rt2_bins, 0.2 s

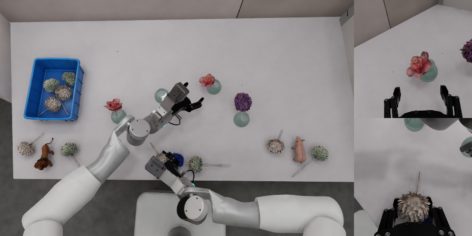R 368 39 47, 59 45 -67, 72 -66 19, 47. L 595 -84 89, 61 -69 -39, -74 -67 0, 72. Camera 295 -15 895, 25 -1 -97, -4 -100 0

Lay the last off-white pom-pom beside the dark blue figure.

0 129 130 123 128 128 128 192 128 129 129 128 128 128 0
